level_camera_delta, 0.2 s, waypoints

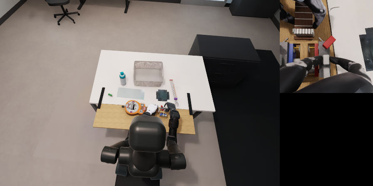R 262 1218 567, -49 85 18, 19 -9 98, 10, tips -16 99 166, -15 136 175, -33 104 137, -39 104 115, -53 104 115. L 186 1228 536, 56 82 -9, 47 -23 85, 36, tips 42 105 149, 42 166 146, 50 116 106, 63 116 91, 86 113 82. Camera 1286, 2 86 52, 100 -2 0

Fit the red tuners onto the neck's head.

R499502494500500500490t500500500 L502501507501500500485t500499500i500500500l500500500
